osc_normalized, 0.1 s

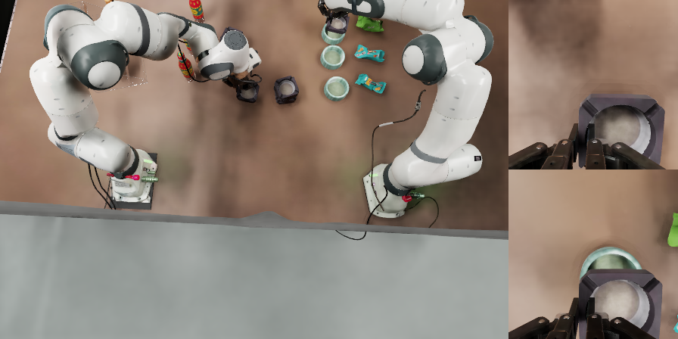R 657 -254 105, -1 -1 -100, -18 -98 1, 12. L 346 109 49, 1 1 -100, -14 -99 -1, 12. Camera -202 12 1210, 18 1 -98, 6 -100 0

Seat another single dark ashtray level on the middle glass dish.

[0.000, 0.000, 0.000, 0.000, 0.000, 0.000, 0.99, -0.002, 0.001, -0.014, 0.000, 0.000, 0.000, 0.99]
